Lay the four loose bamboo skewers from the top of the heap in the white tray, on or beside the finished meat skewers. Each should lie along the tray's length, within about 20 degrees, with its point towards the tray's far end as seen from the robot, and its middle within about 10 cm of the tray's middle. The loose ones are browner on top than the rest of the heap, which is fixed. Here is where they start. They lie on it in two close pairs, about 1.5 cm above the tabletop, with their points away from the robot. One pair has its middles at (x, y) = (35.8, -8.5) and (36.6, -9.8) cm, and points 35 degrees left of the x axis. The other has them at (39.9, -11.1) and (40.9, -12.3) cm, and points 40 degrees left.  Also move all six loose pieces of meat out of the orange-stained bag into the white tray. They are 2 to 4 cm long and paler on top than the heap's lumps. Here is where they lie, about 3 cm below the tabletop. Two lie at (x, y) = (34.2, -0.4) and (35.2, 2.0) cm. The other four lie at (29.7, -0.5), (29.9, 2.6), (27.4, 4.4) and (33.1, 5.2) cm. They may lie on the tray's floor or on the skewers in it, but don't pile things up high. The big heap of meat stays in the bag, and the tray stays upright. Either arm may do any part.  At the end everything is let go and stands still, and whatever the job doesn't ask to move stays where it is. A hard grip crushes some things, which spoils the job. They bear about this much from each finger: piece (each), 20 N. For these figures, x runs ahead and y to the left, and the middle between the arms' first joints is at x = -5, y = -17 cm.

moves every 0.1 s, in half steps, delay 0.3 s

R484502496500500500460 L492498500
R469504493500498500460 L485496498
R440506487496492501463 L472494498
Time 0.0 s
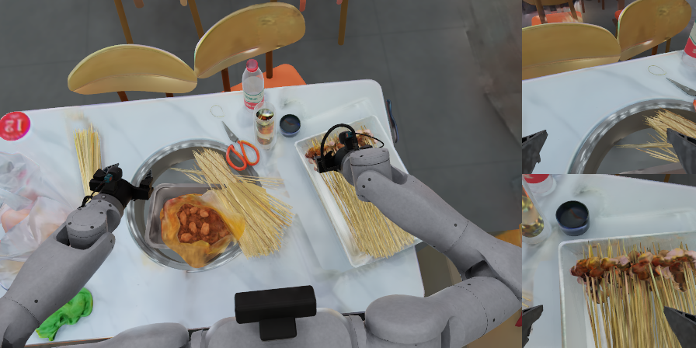C569 R546779366489584553597499522082e612731281 L420777358513558581598502483083e386702242

R427506484496488499482 L465494496
R419504486496484499493e466508546 L461494495
R420506484493482498500e467498551 L459494495
R426502489493480496500 L460494497
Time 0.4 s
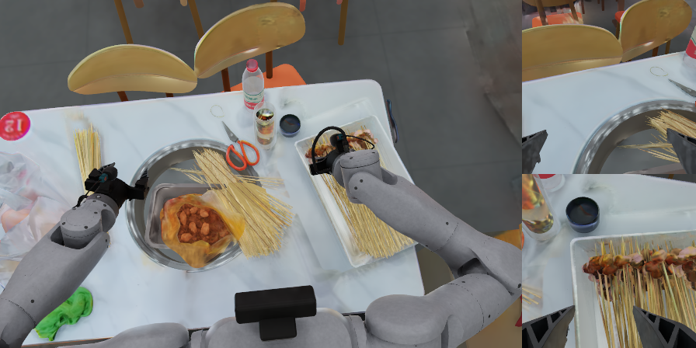C569 R538780364488585551597498526033e609734285 L416776358514557581598502482083e386700241

R424500489493478496500 L459494495
R421502488493480496500 L461492495
R419504486493480498500e460482556 L459492495
R418506485493478498500e461470557 L459492495
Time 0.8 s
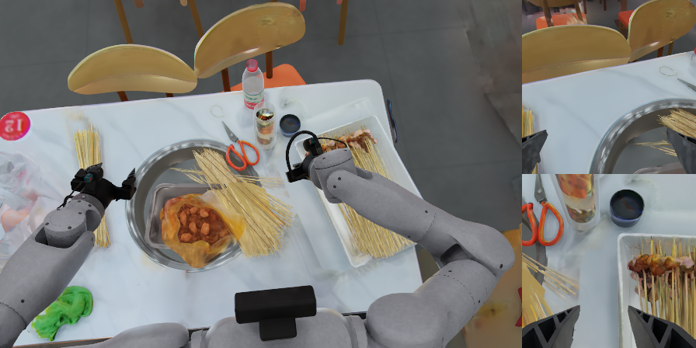C569 R525782361484588545593498537032e603735292 L410774358514557581598502482083e386696240

R429502492494478495500 L459492495
R424504489493478496500 L460492497
R423508485493480496500 L460492497
R423512487493480496500e445472547 L460492497
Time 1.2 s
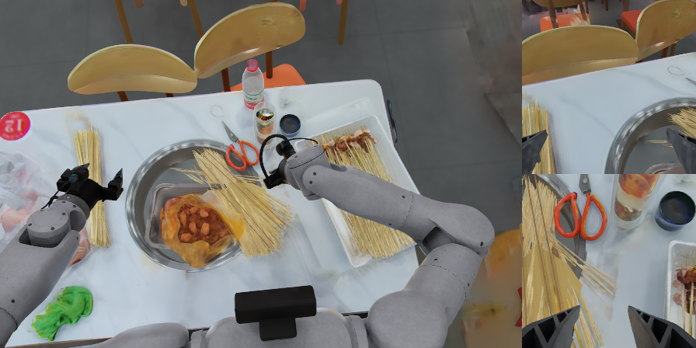C569 R509784357481591536586498552032e593733303 L402773357514558581598502482083e386692239

R423516487493478496500e443464548 L462490497
R434512496494480495500 L466492498
R453506497497488497500 L477494499
R462510497498494499500e469476522 L485496500
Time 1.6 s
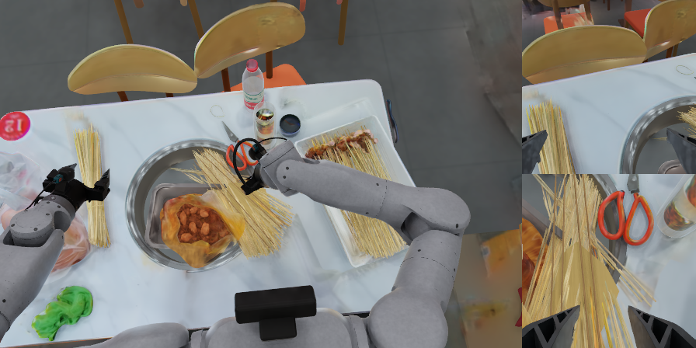C569 R494787354479594527577499563032e583731310 L394771356514558580598502482083e386690239

R466516498e473470522 L490496501
R471514502501496498500 L492498500
R475510501 L494498500
R479510498498496501500e481476514 L496498499
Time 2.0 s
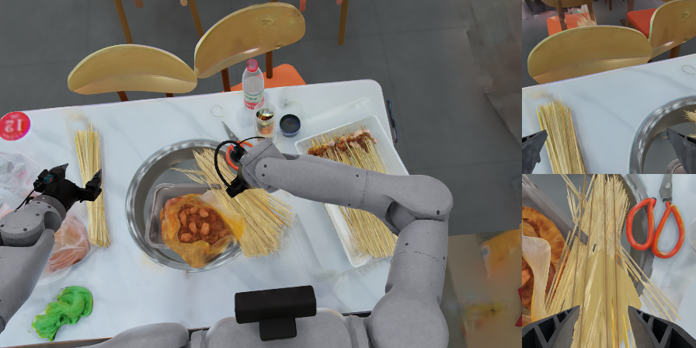C569 R486790353478595523574500568032e576727315 L391770356513558581598502482083e387689239

R482508497e484468515 L496498499
R489502505 L496498499
R488502501501498498500 L496498499
R487506500 L496498501
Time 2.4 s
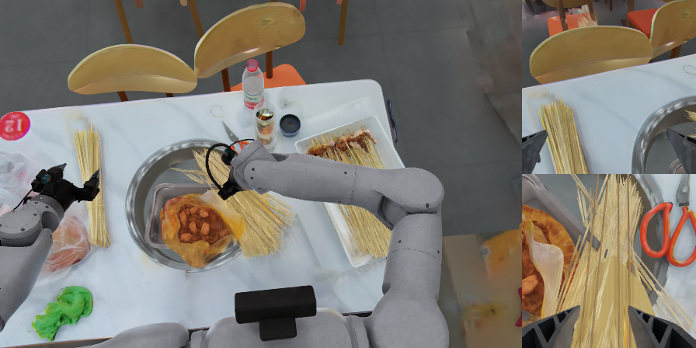C569 R482792353478595522572501569032e572724317 L390770356513558581598502482083e387689239

R489506499e487472512
R489506499500498500500e487464514 L498498501
R495500504
R497498505
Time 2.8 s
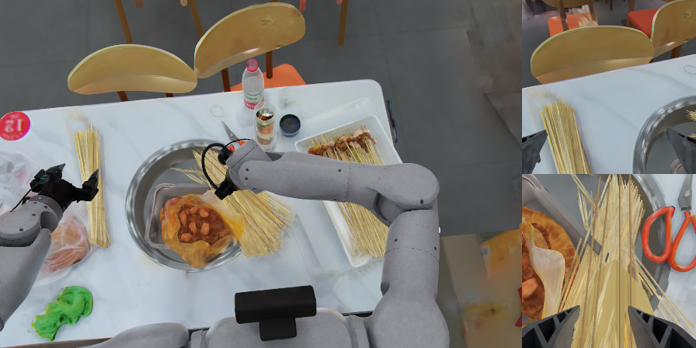C569 R480793353478595522572501570032e570721319 L389770356513558581598502483083e387689239

hold
hold
hold
hold
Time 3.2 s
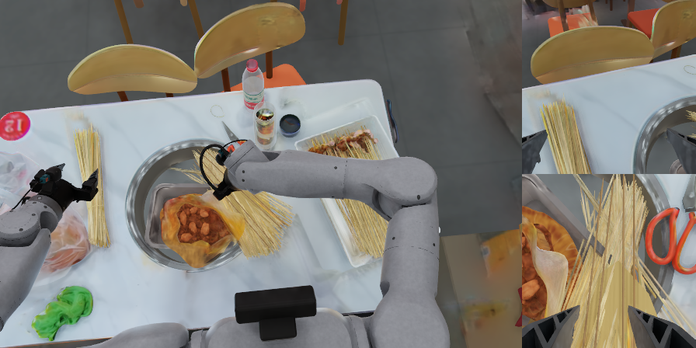C569 R479793353478595522571500570032e566718320 L390770356513558581598502483083e387689239

R494530493489502493500
R490558488478508483500
R489572484473510479500
R490562486473508479500e414498505
R493540492483506486500e437486504
R495528504493502492500
R496530501494502495500
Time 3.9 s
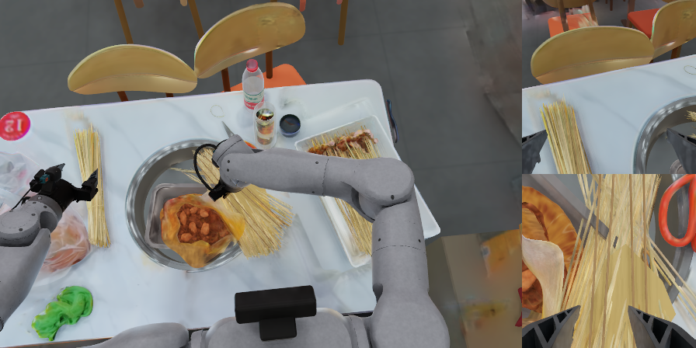C569 R478804351490599508575503566032e558720321 L390770356513558581598502483083e387689239

R498532499
R498528494497502497500e477494500
R498522494e478484502
R501514502499500496500
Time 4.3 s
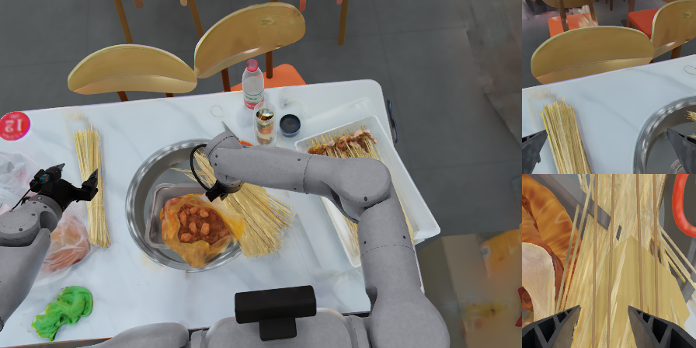C569 R477811351496600502577502564032e548719321 L389770356513558581598502483083e387689239

R499510502
R499510498
R499514496e485490500
R499514496498500499500e482486501
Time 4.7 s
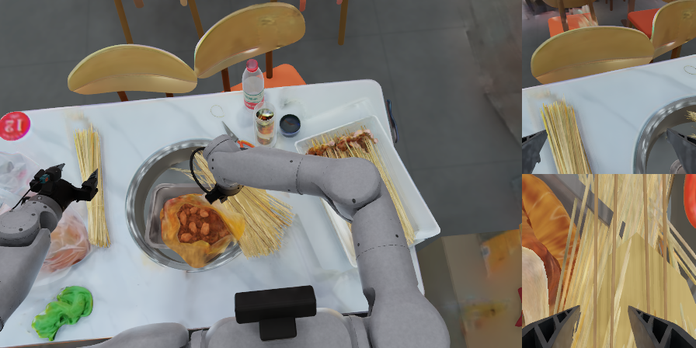C569 R477814351497600500577502563032e545718321 L389770356513558581598502483083e387689239

R501508504
hold
hold
hold
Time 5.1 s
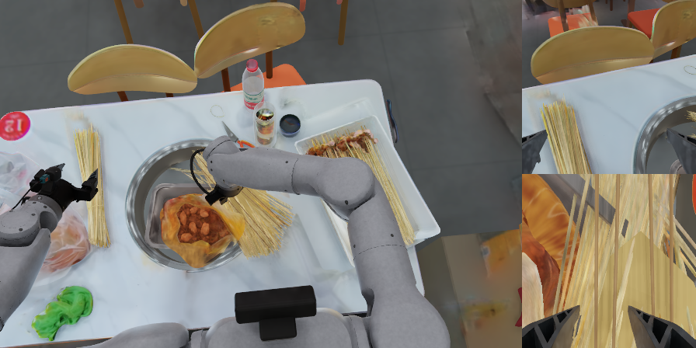C569 R477817350498600499577502563032e543717321 L389770356513558581598502483083e387689239

hold
R501512498
R501520498
R501522496
R499518498
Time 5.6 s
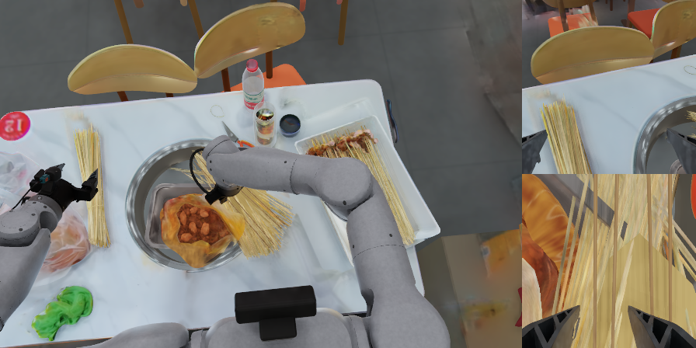C569 R477817351498600499577502563032e542718321 L389770356513558581598502483083e387689239

R499514498e483490499
R499512498e481486499
R500508506
R499508504
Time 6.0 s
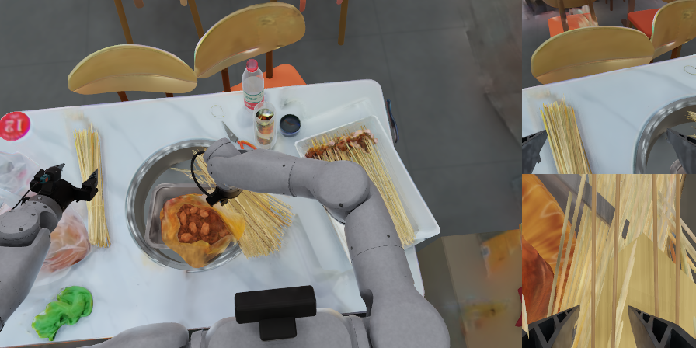C569 R477821350498600498577503563032e541719320 L389770356513558581598502483083e387689239

R500510500
R499506498
Re492494500
R501504498e492494500
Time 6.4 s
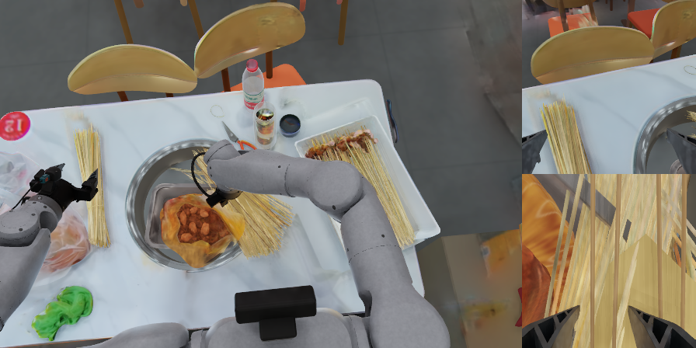C569 R477823350498600499577502563032e539718320 L389770356513558581598502483083e387689239

R501504498
R501504498
R501504498
R501504498
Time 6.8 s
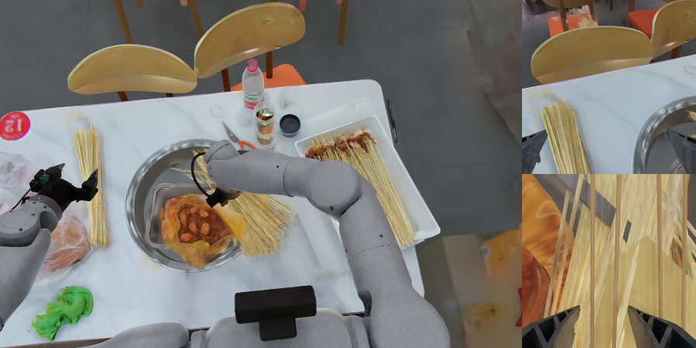C569 R477823351498600499577502563032e538717320 L389770356513558581598502483083e387689239

R501504498
R501504498
R501504498
R501504498
R501504498
R501504498
R501504498498500501492
R501504498498500501492
R499504496500500500484
R498504494500500500484
R498504492498500501486
R498504492498500501490
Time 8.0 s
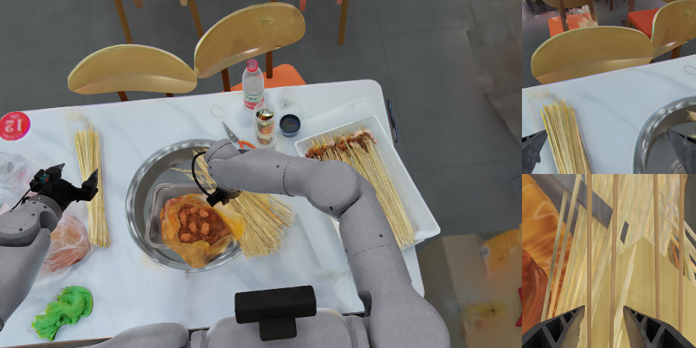C569 R478823351498600499577502563021e538717320 L389770356513558581598502483083e387689239

R498504492498500501493
R497504490498500501495
R497504490
R498504492
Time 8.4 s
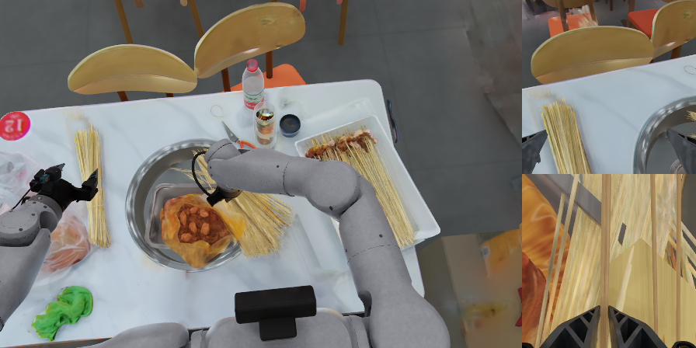C569 R478823352498600499577502563004e538717320 L389770356513558581598502483083e387689239

R498490492
R497476490
R499448498
R502426506
R504426507502500499496e514438513
R506436507e509440508
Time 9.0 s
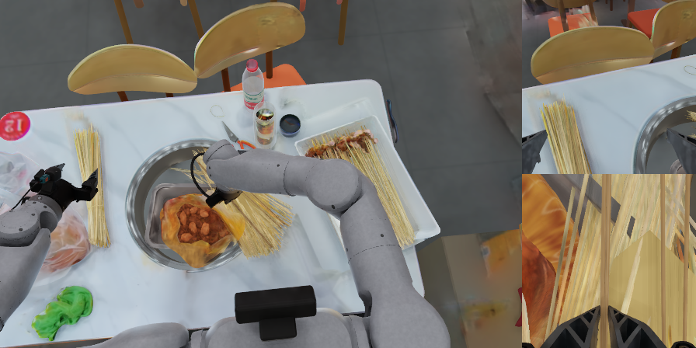C569 R477819349498600498577503563004e539714321 L389770356513558581598502483083e387689239

R509464508
R504486507
R505498503
hold
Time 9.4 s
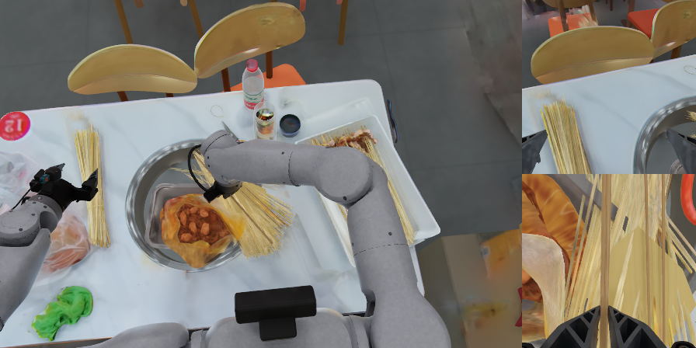C569 R477808350498600498577503564004e541706322 L389770356513558581598502483083e387689239

hold
R529484500501502498496
R554470499
R557468502503500497496
R563478502
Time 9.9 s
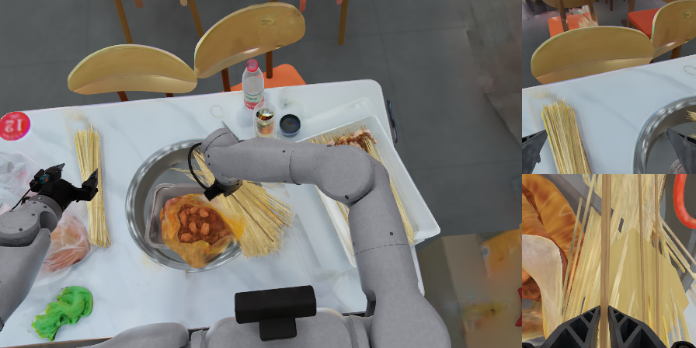C569 R479806349499600499577502563004e544703323 L389770356513558581598502483083e387689239

R570488498
R577494500
R577496498
R577496498e560474493
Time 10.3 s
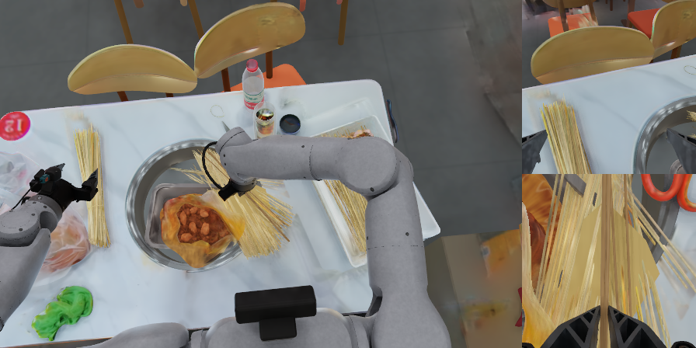C569 R492802349501600500577500564004e554697323 L389770356513558581598502483083e387689239

R577496498e557474489
R578496502500506500496
R578496502500510500496
R576498503500510500496
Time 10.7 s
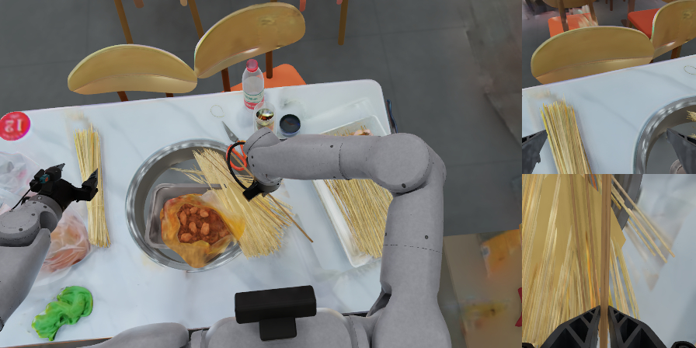C569 R505802348500600500577500564004e565694323 L389770356513558581598502483083e387689239

R574498505501510502496
R577498506501512502496
R577498506500512500496
R575498507500512500496e545484476
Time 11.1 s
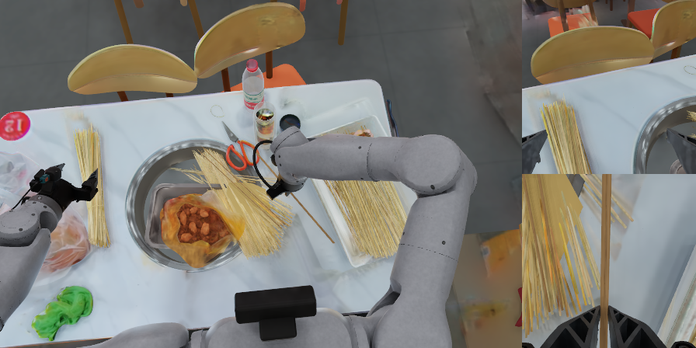C569 R521802349500600500581500559004e577691319 L389770356513558581598502483083e387689239

R576498509500512500496e543484477
R575498513500512500496
R573498514501512502496
R575498515501514502496
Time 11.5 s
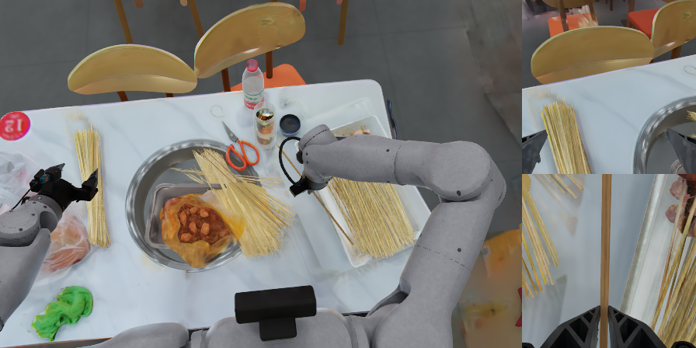C569 R534802350500600500584500554004e586690315 L389770356513558581598502483083e387689239

R576498517501514502496
R577500519505512503496
R577500519509512503496e537492468
R575500520509514503496e535492469
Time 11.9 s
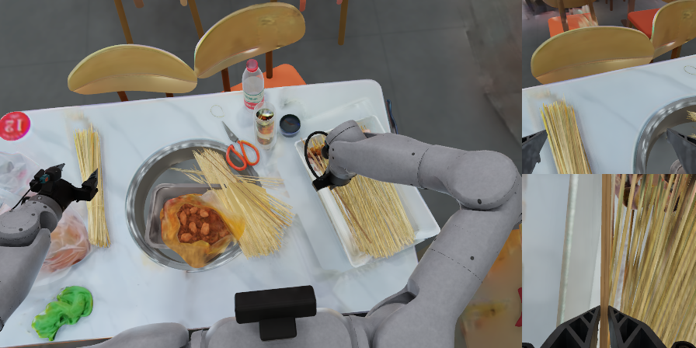C569 R550801353500600500589500546004e596689309 L389770356513558581598502483083e387689239

R573502520509510503496
R571506521510508505496
R569510515507508504496
R547506511505506503496
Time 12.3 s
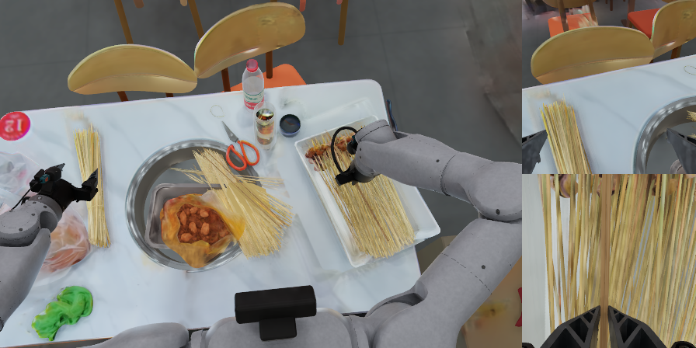C569 R563802356498600506591500541004e602688304 L389770356513558581598502483083e387689239

R529516508
R521526506502502501496
R520532503
R515526500e492504509
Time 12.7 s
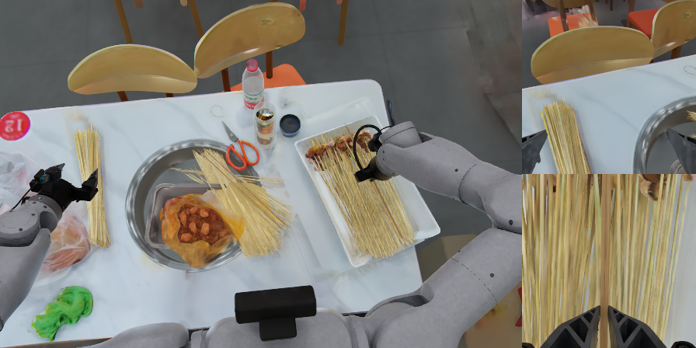C569 R574803359496599510593500537004e607690299 L389770356513558581598502483083e387689239

R513520500e492500509
R511516501
R507512504502500499496
R507512502
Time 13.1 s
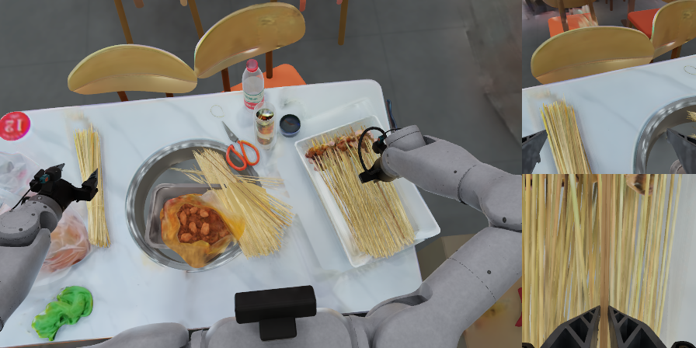C569 R578809360495599511593500536004e607692300 L389770356513558581598502483083e387689239

R506510500
R506510500
R504510501
R502508501
